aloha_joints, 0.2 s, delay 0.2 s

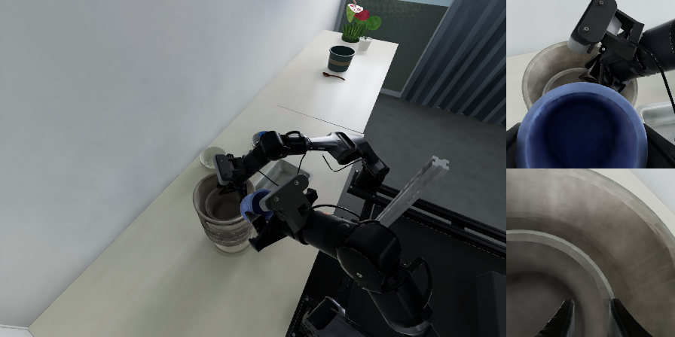R joints 54 134 -146 -8 65 -2, 410 154 255, 51 41 -75, 75 -64 16, 20. L joints -24 48 -75 5 64 -5, 224 230 421, 80 -25 -55, -30 -95 0, 66. Camera 120 447 837, 33 -55 -77, -86 -51 0
[-0.414, 0.840, -1.308, 0.085, 1.120, -0.094, 0.66, 0.940, 2.333, -2.543, -0.143, 1.132, -0.030, 0.20]

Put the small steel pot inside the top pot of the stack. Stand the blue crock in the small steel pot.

[-0.414, 0.840, -1.308, 0.085, 1.120, -0.094, 0.25, 0.941, 2.316, -2.512, -0.146, 1.109, -0.024, 0.22]
